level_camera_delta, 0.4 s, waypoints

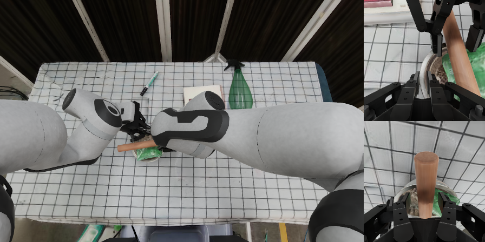R -74 763 229, -51 85 -9, 16 0 -99, 46. L -132 782 278, 54 84 2, 2 0 -100, 12. Camera 838, 1 93 38, 100 -1 0

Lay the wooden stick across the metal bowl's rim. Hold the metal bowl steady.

R510485500500500500501 L500498500500500500491
